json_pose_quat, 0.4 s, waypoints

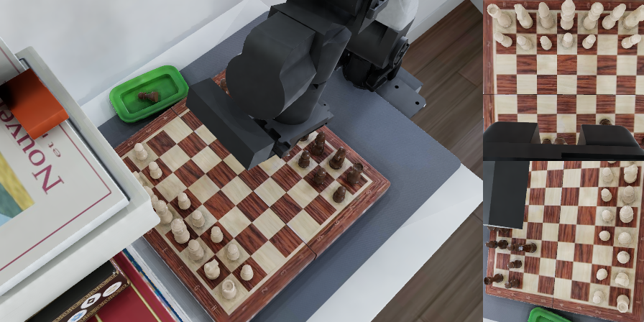R 213 37 77, 30 -1 -95, -2 -100 1, 9. Camera 438 209 573, -30 -34 -89, -75 66 -1
{"arm": {"position": [0.213, 0.037, 0.077], "rotation": [0.006, 0.988, -0.009, 0.153], "gripper": 0.009}}

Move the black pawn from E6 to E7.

{"arm": {"position": [0.200, 0.030, 0.060], "rotation": [0.001, 0.991, 0.008, 0.137], "gripper": 0.005}}
